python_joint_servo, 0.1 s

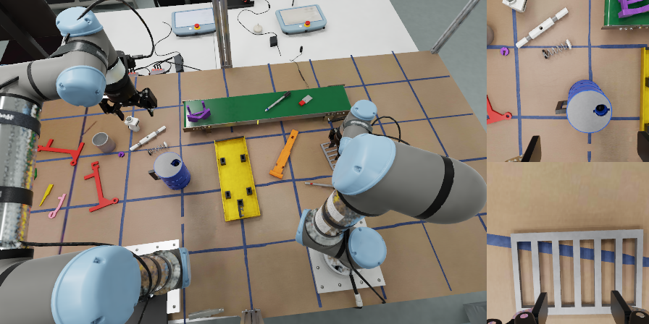R joints 61 -85 134 -141 -89 54, 415 -449 37, 0 0 -100, -99 -16 0, 61. L joints -88 -84 -89 -96 93 1, 453 280 388, 1 2 -100, 4 -100 -2, 87. Camera -36 -11 1019, 42 -3 -91, -11 -99 -2
right.servo_j([1.068, -1.482, 2.342, -2.461, -1.559, 0.934])
right.gripper.move(0.061)
left.servo_j([-1.531, -1.467, -1.560, -1.680, 1.616, 0.011])
left.gripper.move(0.087)

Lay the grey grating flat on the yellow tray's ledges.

right.servo_j([1.063, -1.457, 2.351, -2.495, -1.559, 0.931])
right.gripper.move(0.060)
